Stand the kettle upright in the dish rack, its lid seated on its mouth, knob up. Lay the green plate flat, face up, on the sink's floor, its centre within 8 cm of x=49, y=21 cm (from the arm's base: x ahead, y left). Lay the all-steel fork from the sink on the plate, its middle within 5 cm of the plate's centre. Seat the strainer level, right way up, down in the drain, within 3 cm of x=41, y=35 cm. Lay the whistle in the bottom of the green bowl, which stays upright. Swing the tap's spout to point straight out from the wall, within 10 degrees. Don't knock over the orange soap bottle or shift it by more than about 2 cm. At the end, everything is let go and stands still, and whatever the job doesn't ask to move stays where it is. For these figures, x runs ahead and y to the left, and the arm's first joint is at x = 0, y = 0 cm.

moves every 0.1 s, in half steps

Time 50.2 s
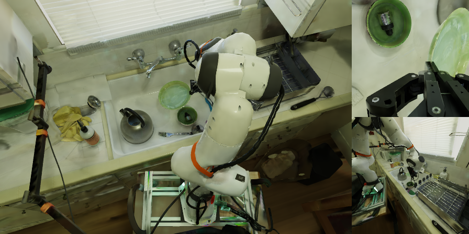C564 R517762411445584496416445495003e538620334

R449562540500494513497
R444572544500494513497
R456560542502496512497
R454568542500494513497
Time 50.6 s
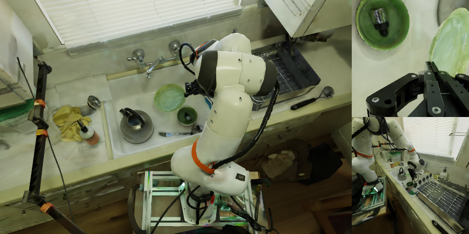C564 R510771413443582493418443492003e539626341

R452572543500494513497
R447580547499494515497
R456568544500496513497
R456574544500494513497
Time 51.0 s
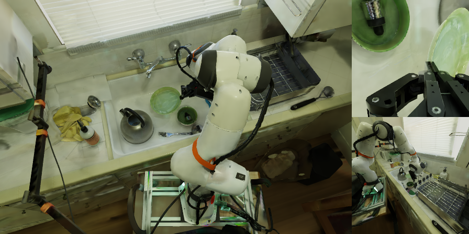C564 R504780414441580489421440490003e540634349

R454578544500494513497
R450584544498492513497
R459568540500494511497
R470572534499496509497
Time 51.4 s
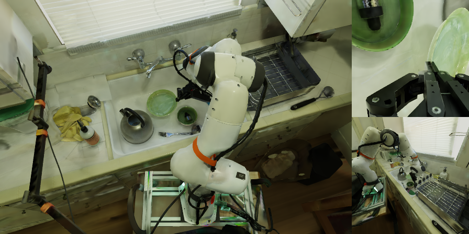C564 R498790417438577486423437489003e540644355

R479570531501498508497
R488570530500498506497
R491556527502498506497
R492552526
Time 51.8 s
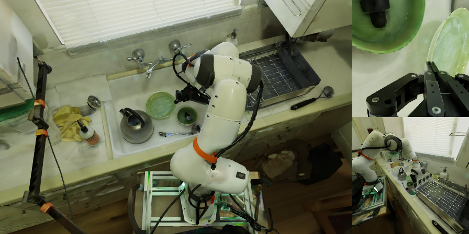C564 R497798417437576485424435488003e540651359

R494546525
R496542523
R497538520
R497532520
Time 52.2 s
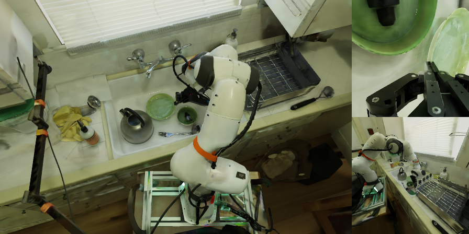C564 R496803418437576485425435488003e541655361

R497530520
R497530520
R496530518
R498528518
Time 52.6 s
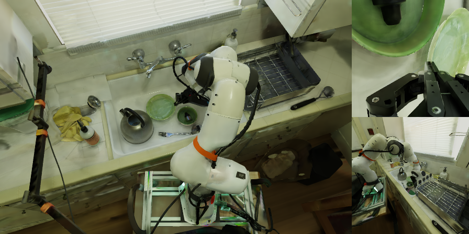C564 R496806418437576485425435488003e541657362

R498524518
R498518518
R498514518
R497512516
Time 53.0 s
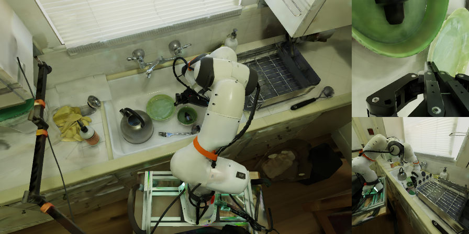C564 R496807418437576485425435488003e541658362

R497512516
R497512516
R498512513
R499510509
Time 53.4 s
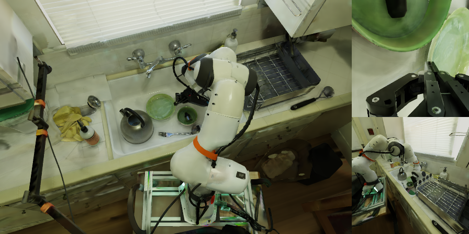C564 R496807420436576486425435487003e541660363

R499508504
R500504500
R502502499
R503502497
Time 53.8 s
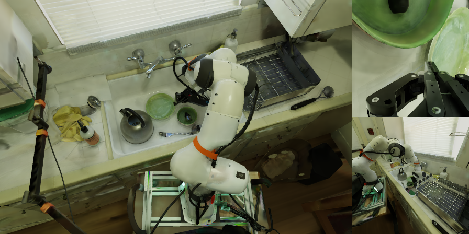C564 R496808421436575486426434487003e541661363

R503500497
R503500497
R503500497
R503500497
R503500497
R503500497
R503500497
R503500497500500500515
R503500497500500500515
